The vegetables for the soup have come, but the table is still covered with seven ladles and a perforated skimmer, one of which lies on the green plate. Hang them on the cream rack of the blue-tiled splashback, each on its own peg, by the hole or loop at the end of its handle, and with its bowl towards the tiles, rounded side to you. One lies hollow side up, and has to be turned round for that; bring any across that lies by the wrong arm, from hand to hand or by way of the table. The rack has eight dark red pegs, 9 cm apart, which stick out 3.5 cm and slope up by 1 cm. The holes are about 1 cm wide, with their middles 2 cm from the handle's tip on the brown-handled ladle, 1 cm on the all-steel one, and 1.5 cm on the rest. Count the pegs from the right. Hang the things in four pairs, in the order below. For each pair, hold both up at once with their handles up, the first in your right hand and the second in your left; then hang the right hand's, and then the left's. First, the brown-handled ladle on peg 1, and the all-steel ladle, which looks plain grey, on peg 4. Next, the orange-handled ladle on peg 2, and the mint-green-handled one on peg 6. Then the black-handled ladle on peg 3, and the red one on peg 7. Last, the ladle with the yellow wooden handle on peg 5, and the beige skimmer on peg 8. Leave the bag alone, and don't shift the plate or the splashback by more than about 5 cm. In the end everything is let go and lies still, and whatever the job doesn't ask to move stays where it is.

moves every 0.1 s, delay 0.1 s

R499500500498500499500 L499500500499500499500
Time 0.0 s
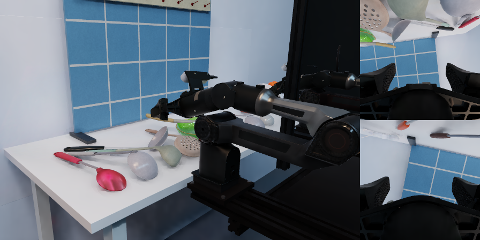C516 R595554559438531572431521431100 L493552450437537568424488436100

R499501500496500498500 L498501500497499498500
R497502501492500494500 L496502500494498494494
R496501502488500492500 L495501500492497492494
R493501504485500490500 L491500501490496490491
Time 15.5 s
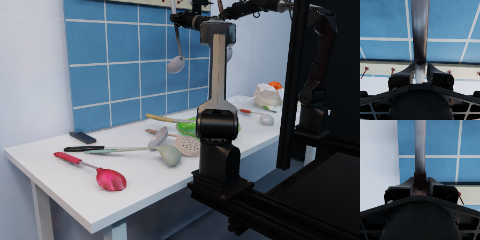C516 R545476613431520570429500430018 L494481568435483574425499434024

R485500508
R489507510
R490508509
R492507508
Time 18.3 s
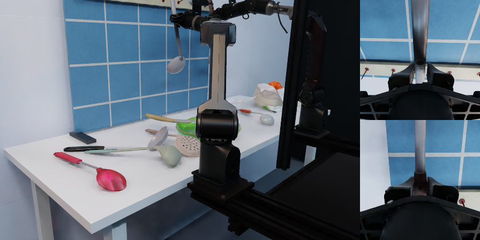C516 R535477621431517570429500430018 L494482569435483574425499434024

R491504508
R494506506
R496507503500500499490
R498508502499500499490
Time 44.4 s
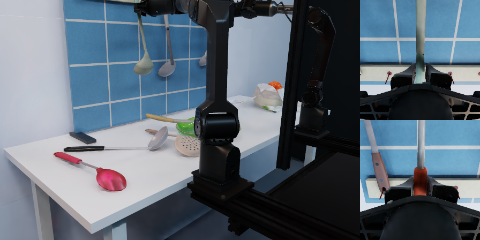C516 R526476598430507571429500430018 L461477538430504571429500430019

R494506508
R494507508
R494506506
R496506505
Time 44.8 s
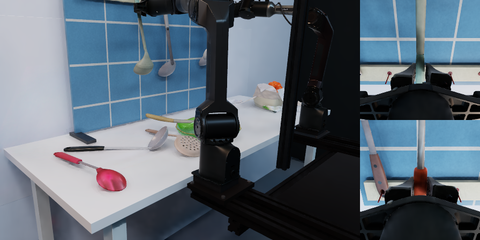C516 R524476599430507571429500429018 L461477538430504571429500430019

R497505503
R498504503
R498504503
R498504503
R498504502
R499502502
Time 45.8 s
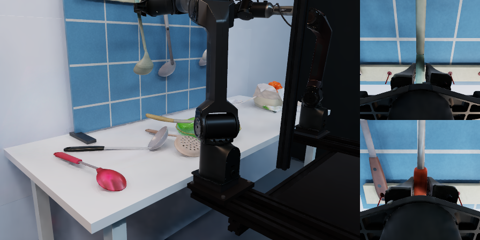C516 R524477601430507571429500429018 L461477538430504571429500430019

hold
R499501501
R499501502
R497502504
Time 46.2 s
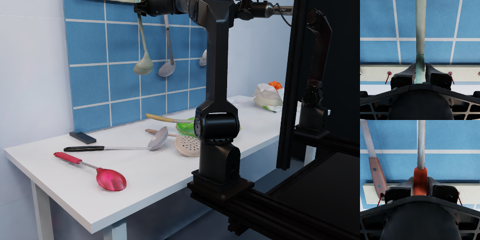C516 R523478601430507571429500429018 L461477538430504571429500430019

R496502505
R495502505
R495502505
R495502505
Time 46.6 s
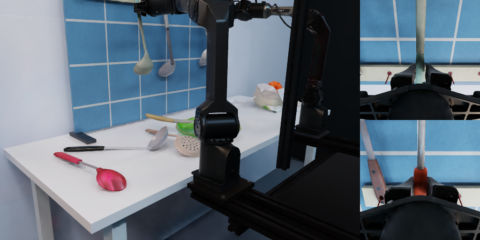C516 R522478602430507571429500429018 L461477538430504571429500430019

R495502506
R495502506
R494502506
R493503507
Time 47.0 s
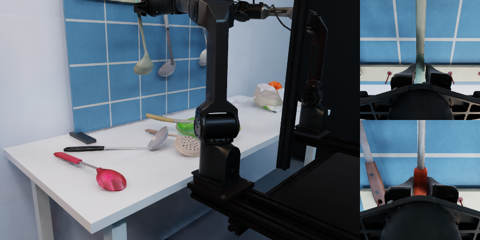C516 R520479604430507571429500429018 L461477538430504571429500430019

R492503508
R493506508
R493508507
R495510505499500499490
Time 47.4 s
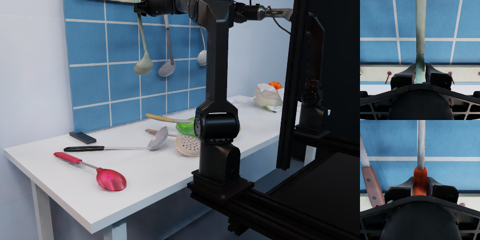C516 R518481607430508571429501429018 L461477538430504571429500430019

R498510503
R500509501499500498490
R500510501
R500511501498500497490
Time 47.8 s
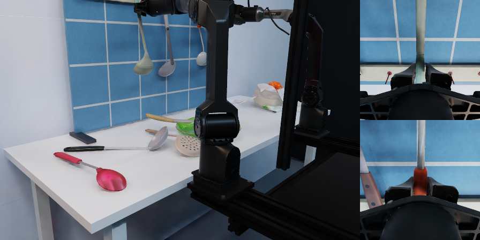C516 R517482607429508570429500429018 L461477538430504571429500430019

R500514501498500497490
R500516500498501496490
R500517500498501497490
R500516501498501497490
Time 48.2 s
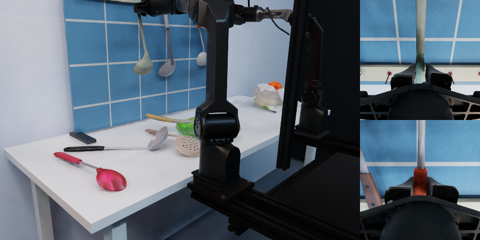C516 R517482607429508570430500429018 L461477538430504571429500430019

R500516501498501496490
R500516500497501496490
R500516500498501496490
R500516501497501496490
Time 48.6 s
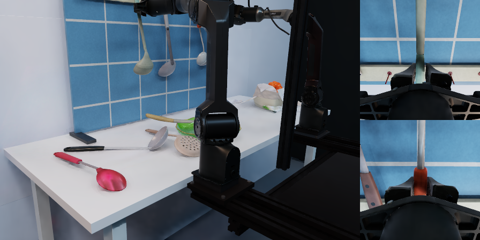C516 R517482607429508570430501429018 L461477538430504571429500430019

R501516502497502497490
R501515502498502497490
R500514501498501497490
R499514501498501497490
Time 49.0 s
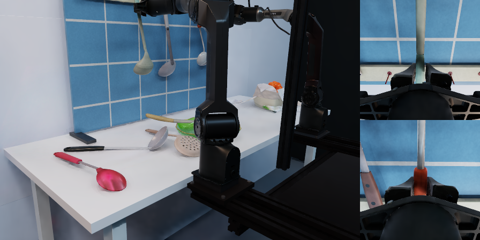C516 R517482607429508570430501429018 L461477538430504571429500430019

R499514502497501497490
R499514502498501497490
R499513502498501497490
R499514502497501498490
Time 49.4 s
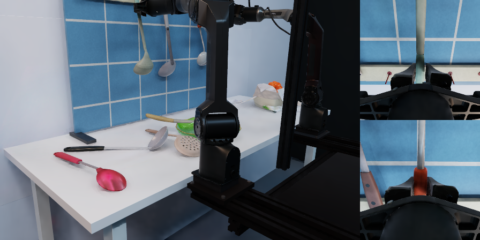C516 R517482607429508570430501429018 L461477538430504571429500430019

R499514502498501498490
R499514502498501498490
R499514502498501497490
R499514502497501497490
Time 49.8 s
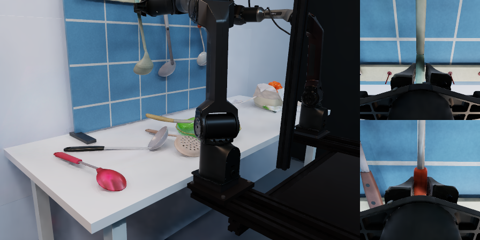C516 R517482607429507570430501429018 L461477538430504571429500430019

R499514502497501497490
R499514502497501497490
R499514502498501497490
R499514503498501497490
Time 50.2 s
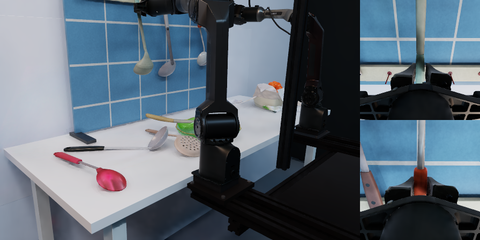C516 R517482607429508570430501428018 L461477538430504571429500430019

R499514503498501497490
R499505503499501499490
R499496503500501501490
R499497503500501501530
R499498503500501501530
R499497502500501501523
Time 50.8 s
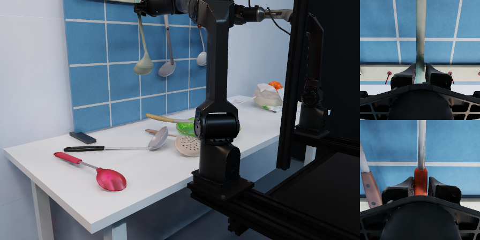C516 R517484608430509570429501429033 L461477538430504571429500430019

R499491499
R500486498502499503500
R500485497502499503500
R500486498502499503500
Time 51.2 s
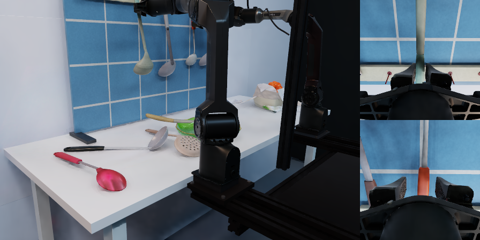C516 R517486609431511571428501430046 L461477538430504571429500430019

R503486493502499502500 L499500501
R505487489 L499499502
R512487483 L498499504
R519490479 L496500505
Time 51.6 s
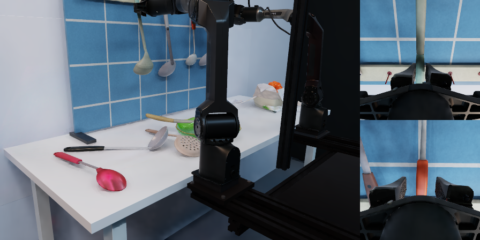C516 R518482607430509571429501430046 L461476538430504571429500430019

R519494482 L494500507
R515497487 L493503508
R509499493 L492505509
R505502497 L492505509
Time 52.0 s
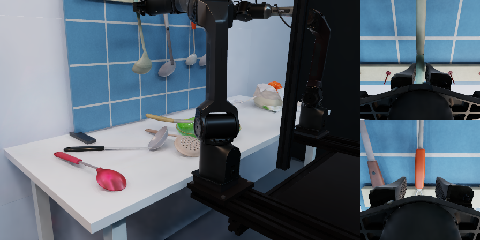C516 R523479601429508570429501429046 L460476539429503570430500429019

R503502499 L491505511
R503502499 L490505512
R502502499 L490507513
R502502499 L491508513499502499490
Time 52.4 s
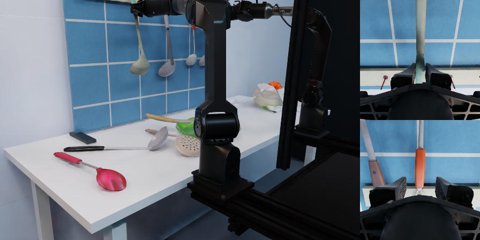C516 R523479601430508570429501429046 L457477541428504569431500428019

R502501500 L494510511
L496511508498502499490
L497511507
L498513507497501499490
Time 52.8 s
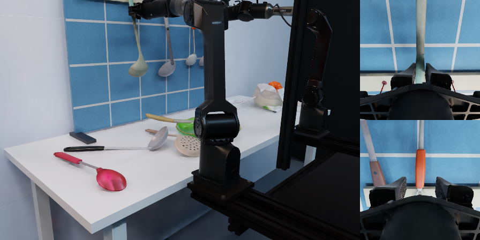C516 R523479601430508571429501429046 L456479542428505570430500428019

L498513507497501498490
L499515506497501499490
L499515505497501499490
L499515505497501498490
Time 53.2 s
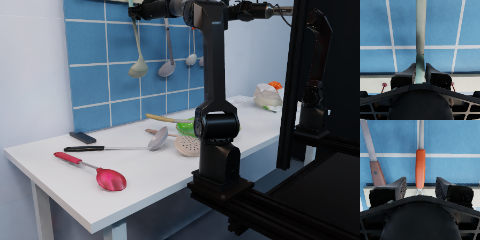C516 R524479601430508571429501429046 L455480543429505570430499428019

L499515505497501498490
L499515505497501498490
L499515505497501498490
L499515505497501498490
L499514505497501498490
L499514505498501498490
